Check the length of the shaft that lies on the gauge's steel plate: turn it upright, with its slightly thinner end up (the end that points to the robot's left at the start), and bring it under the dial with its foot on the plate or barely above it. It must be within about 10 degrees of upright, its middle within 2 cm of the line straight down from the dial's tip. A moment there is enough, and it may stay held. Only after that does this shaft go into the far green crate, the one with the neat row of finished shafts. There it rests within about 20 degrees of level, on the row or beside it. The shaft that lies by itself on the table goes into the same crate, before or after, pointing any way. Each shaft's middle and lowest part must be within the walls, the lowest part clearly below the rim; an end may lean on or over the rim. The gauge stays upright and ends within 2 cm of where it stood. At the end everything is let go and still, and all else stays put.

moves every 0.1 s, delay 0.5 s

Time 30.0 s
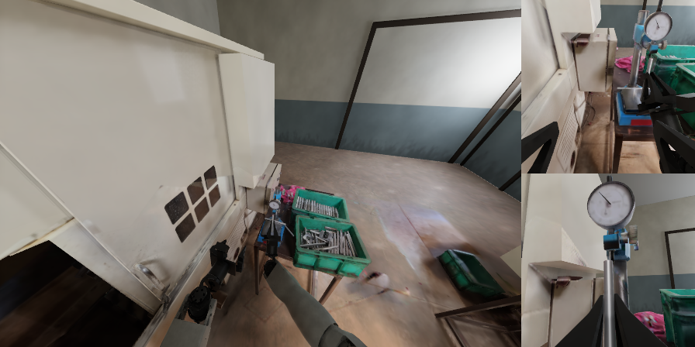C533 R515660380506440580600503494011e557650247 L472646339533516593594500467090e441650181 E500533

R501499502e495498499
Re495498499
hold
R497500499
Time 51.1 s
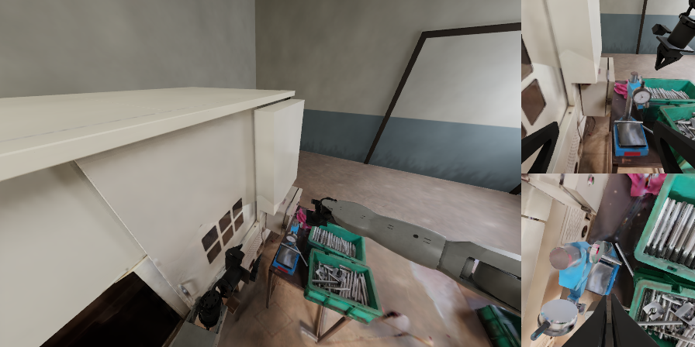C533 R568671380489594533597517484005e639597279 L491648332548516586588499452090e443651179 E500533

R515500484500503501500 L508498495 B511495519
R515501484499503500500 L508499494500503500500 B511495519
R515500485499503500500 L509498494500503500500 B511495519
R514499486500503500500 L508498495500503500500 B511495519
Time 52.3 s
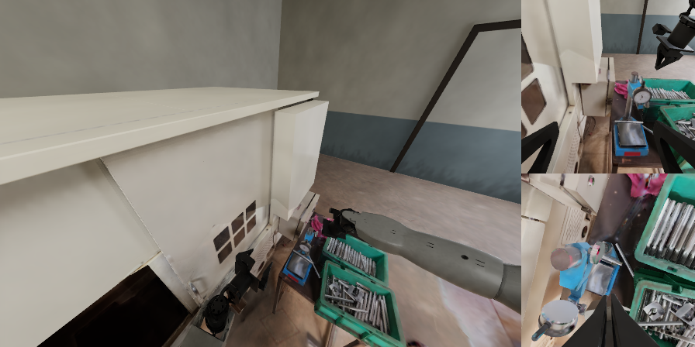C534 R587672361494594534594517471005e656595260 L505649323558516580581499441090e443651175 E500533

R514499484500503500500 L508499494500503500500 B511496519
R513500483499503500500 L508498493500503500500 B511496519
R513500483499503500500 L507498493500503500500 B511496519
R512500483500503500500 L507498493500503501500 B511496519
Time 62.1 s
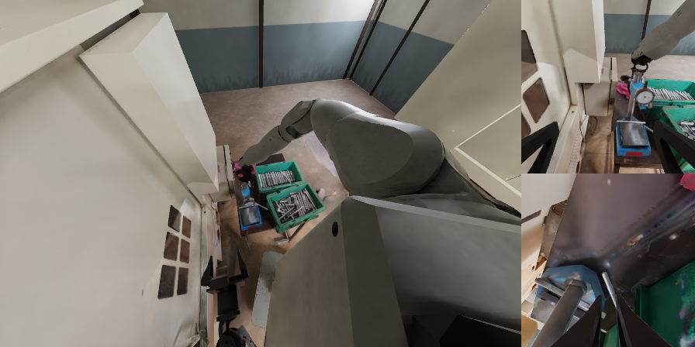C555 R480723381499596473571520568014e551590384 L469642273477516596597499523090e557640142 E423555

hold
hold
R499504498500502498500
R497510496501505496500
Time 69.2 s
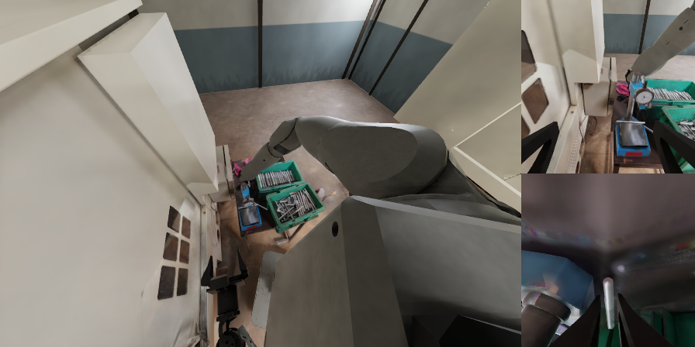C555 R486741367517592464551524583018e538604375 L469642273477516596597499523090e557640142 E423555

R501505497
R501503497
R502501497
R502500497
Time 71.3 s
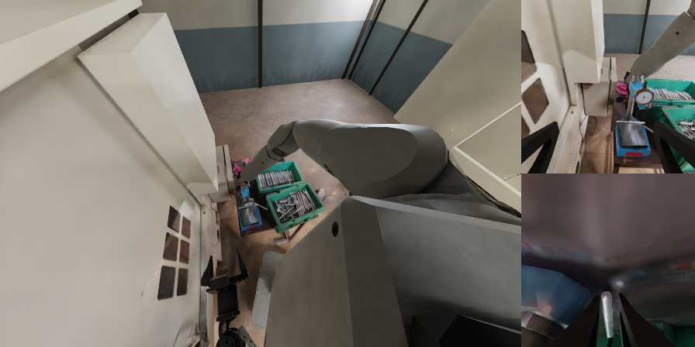C555 R485744367517592464550523583018e536606373 L469642273477516596597499523090e557640142 E423555

R505499493
R505500493
R505500493
R505499493
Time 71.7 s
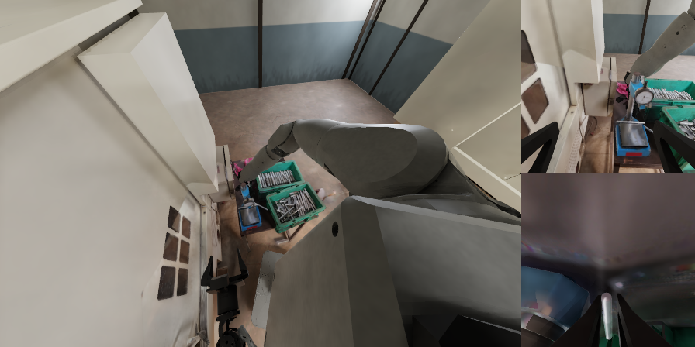C556 R484746360516592465549523584015e536608366 L469644265477516596597499524090e558642135 E423555

R505499493
R505499493
R505499492
R505499493
R505499493
R505499492
R504497495497500499500
R504495498496500499500
R504496497496500499500
R504498497
R504500498
R504502499
R504502499
R504501500
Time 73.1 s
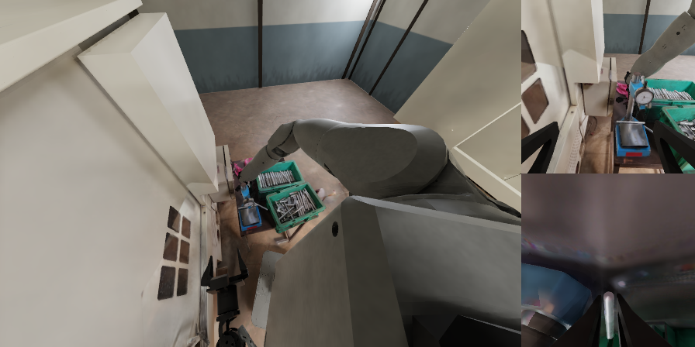C556 R484746359516591462549526583015e536608366 L469644265477516596597499524090e558642135 E423555

R503500500
R503500499
R504500500
R504500500
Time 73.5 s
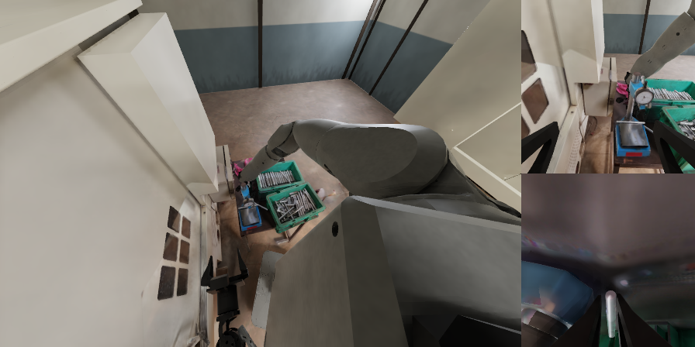C556 R484746358516591461550527583015e536608366 L469644265477516596597499524090e558642135 E423555

R503500499
R504500500
R504500500
R504500500
R503500500
R503500499
R504500500
R503502500
R503503499
R502503499
R502503500
R502503500500500501485
R502503500500500501485
R502503499500500500490
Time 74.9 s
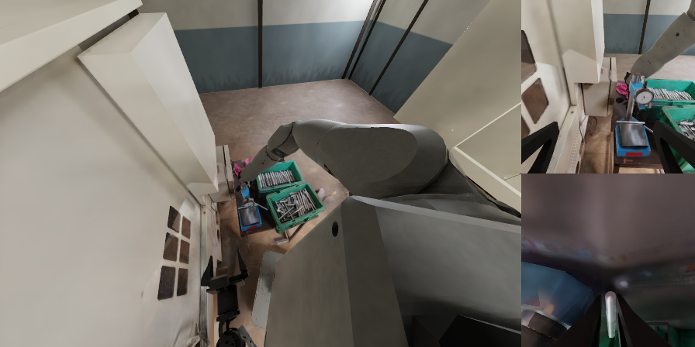C556 R484746358517590461550527583015e535609365 L469644265477516596597499524090e558642135 E423555

R502503499501500500491
R503503499501500500491
R503503499
R503503499
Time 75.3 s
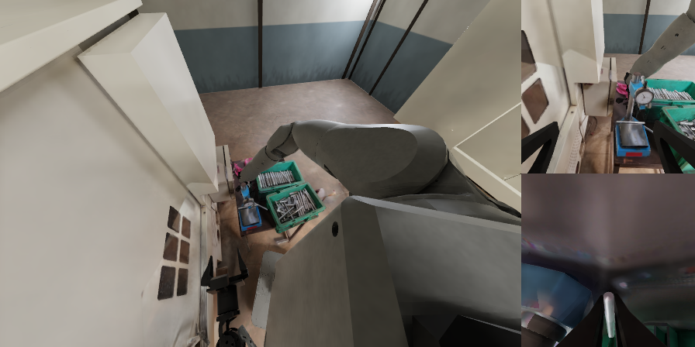C556 R484746359517590460550527582010e535609365 L469644265477516596597499524090e558642135 E423555

R502503499
R503503499
R503502499
R503503499
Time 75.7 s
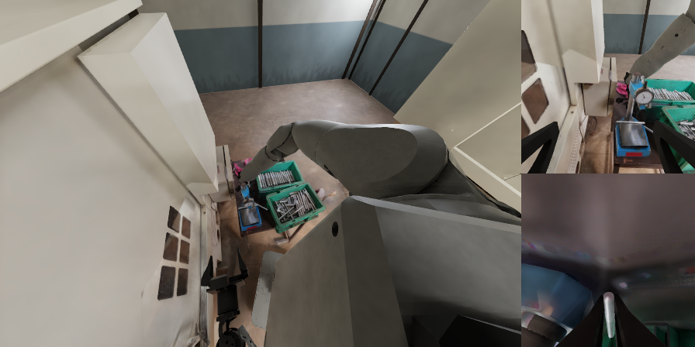C556 R484746359517590460550527582010e535609365 L469644265477516596597499524090e558642135 E423555

R503503499
R502502499
R502503499
R503503499
R502502499
R503503499
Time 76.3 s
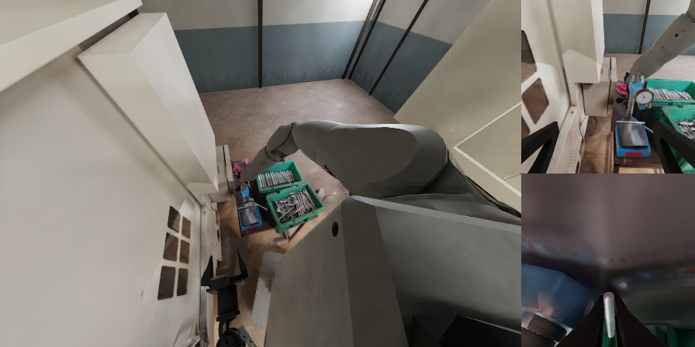C556 R484746359517590461550527582010e535609365 L469644265477516596597499524090e558642135 E423555

R503503499
R500499502500501501491
R497495504500503501491
R495494508501505501491
R495493511502506501491
R493492516504507501491
R492491520505509500491
R492491522506509498491
R496492523506508496491
R500493524507507495491
R502493524507506495491
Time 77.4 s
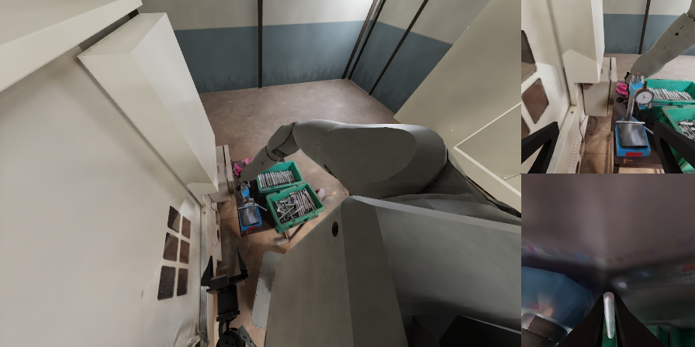C556 R484746359515591462555525580010e536609365 L469644265477516596597499524090e558642135 E423555

R502493523506505496491
R502493520504503497491
R503493519504502497491
R503492521505502496491
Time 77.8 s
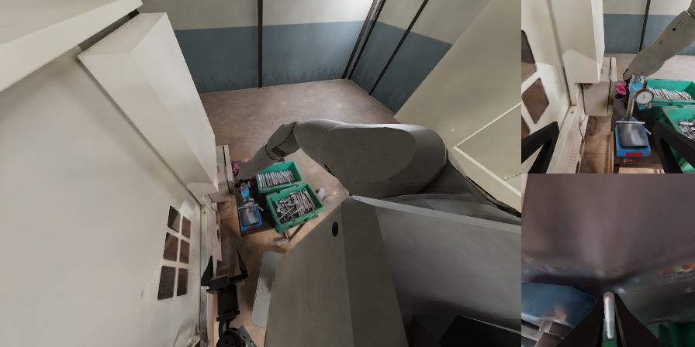C556 R480745362513593466565518574010e536608366 L469644265477516596597499524090e558642135 E423555

R502491521505503496491
R501492520504502497491
R502493518503501498491
R505495516
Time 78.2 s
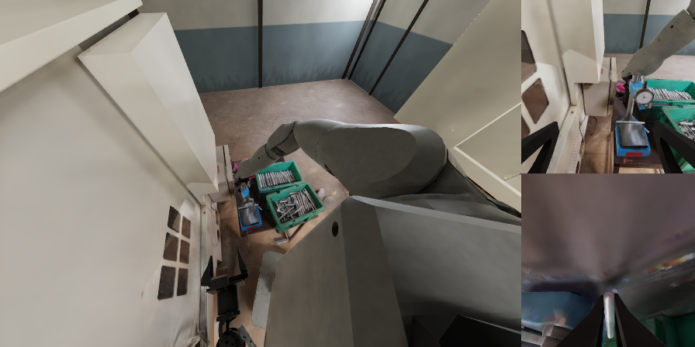C556 R479744365515594469569512571010e535608366 L469644265477516596597499524090e558642135 E423555

R505495515e506498502
R505495515
R505496514
R506497512
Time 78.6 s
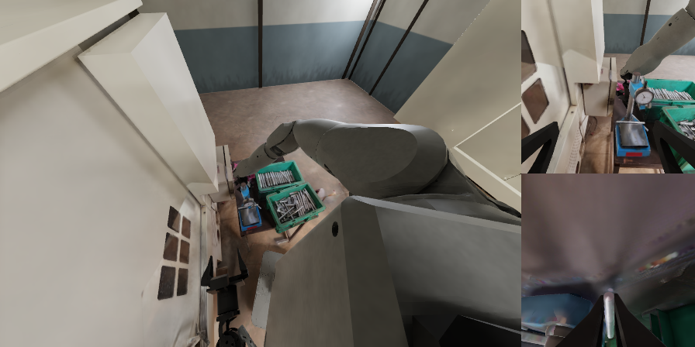C556 R478743367517594472571508570010e535608366 L469644265477516596597499524090e558642135 E423555

R504497510
R502497508
R502498504
hold
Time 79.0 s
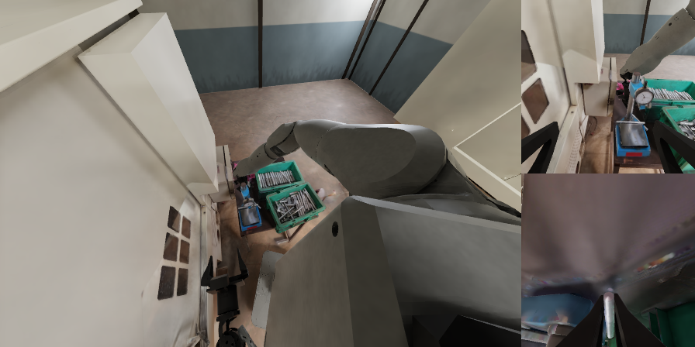C556 R478742367517594471572508569010e535608366 L469644265477516596597499524090e558642135 E423555

hold
hold
hold
R501495502501500499491
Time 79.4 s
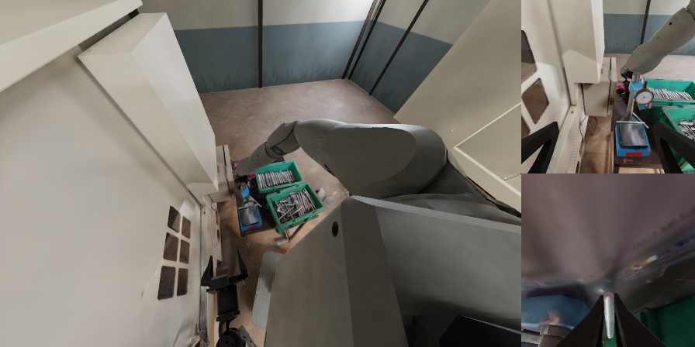C556 R478742370518595473572506570010e535608366 L469644265477516596597499524090e558642135 E423555

R501491506502500498491
R499485507
R498481507500502500491
R493478505497503503491
R491477505496503505491e515490508
R493476503495503506491e519489509
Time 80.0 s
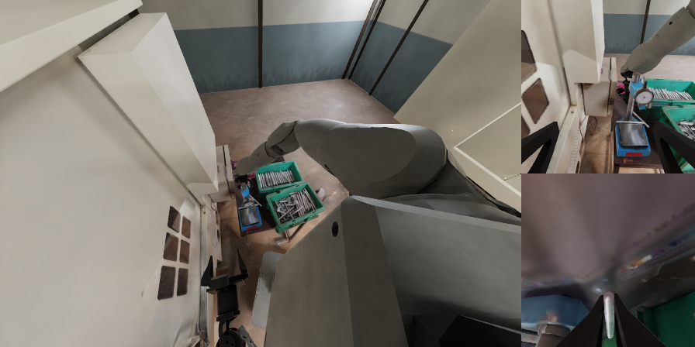C556 R480741371520595475571503570010e536607367 L469644265477516596597499524090e558642135 E423555

R500479500494503507491
R502477499494504508491
R500472500495504508491
R502467501495503508491
